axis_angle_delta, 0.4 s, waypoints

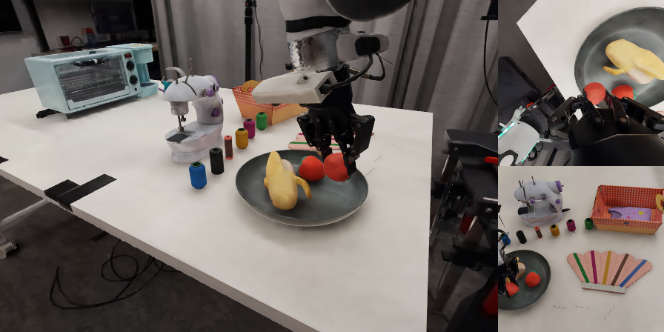R 419 71 81, -26 -2 -97, 83 -52 -21, 42. Camera 390 518 320, 36 -80 -49, -92 -39 -3

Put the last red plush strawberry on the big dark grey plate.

position: 0.8 -0.2 -4.2; rotation: -0.21 -0.38 -0.90 3.2; gripper: 0.2
